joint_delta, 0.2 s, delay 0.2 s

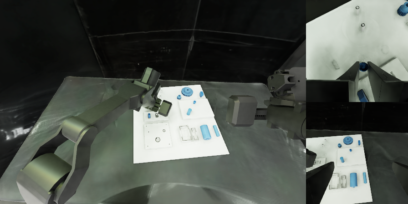R joints 0 70 75 -45 -1 -1, 353 -248 280, 76 1 -65, 2 -100 0, 86. L joints -26 131 106 -34 0 0, 507 7 49, 46 -22 -86, -43 -90 0, 9. Camera 153 -3 551, 59 2 -81, 2 -100 -1

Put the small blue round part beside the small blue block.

R500500500500500500501 L503502491512503502496
